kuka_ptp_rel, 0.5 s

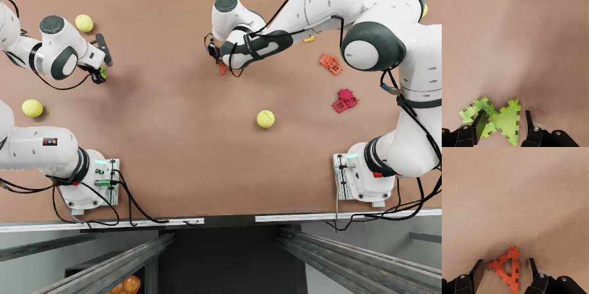R joints 39 44 13 -97 -13 140 91, 424 -8 12, 0 0 -100, -52 -85 1, 61. L joints 1 13 0 -158 25 175 46, 393 512 13, 7 3 -100, -93 -35 -7, 54. Camera -168 23 1052, 22 -1 -97, -3 -100 0

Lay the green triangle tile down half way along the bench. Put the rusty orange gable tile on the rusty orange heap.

R: PTP_REL {A1 0.25, A2 0.12, A3 -0.25, A4 0.20, A5 -0.05, A6 0.01, A7 -0.08}
R: GRIP(21.7)
L: PTP_REL {A1 -0.11, A2 0.12, A3 0.10, A4 0.11, A5 0.05, A6 -0.02, A7 -0.11}
L: GRIP(13.5)
